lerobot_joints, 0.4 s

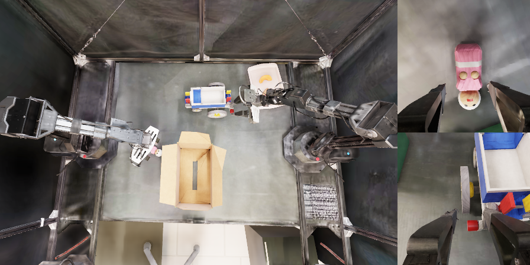R joints -43 -9 53 83 34 -114, 151 -134 97, -3 76 -64, 100 4 0, 30. L joints -2 -5 46 0 50 -157, -19 210 37, -1 1 -100, 89 -46 -1, 52. Camera -144 -1 987, 21 1 -98, 2 -100 -1
{"right_j1.pos": -42.8, "right_j2.pos": -8.7, "right_j3.pos": 53.5, "right_j4.pos": 83.3, "right_j5.pos": 33.5, "right_j6.pos": -114.0, "right_grip.pos": 46, "left_j1.pos": -2.0, "left_j2.pos": -5.5, "left_j3.pos": 46.0, "left_j4.pos": 0.4, "left_j5.pos": 49.7, "left_j6.pos": -156.6, "left_grip.pos": 81}

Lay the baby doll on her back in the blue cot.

{"right_j1.pos": -42.6, "right_j2.pos": -8.5, "right_j3.pos": 53.9, "right_j4.pos": 83.3, "right_j5.pos": 33.8, "right_j6.pos": -114.2, "right_grip.pos": 46, "left_j1.pos": -2.1, "left_j2.pos": -1.0, "left_j3.pos": 48.7, "left_j4.pos": 1.1, "left_j5.pos": 45.5, "left_j6.pos": -157.2, "left_grip.pos": 76}
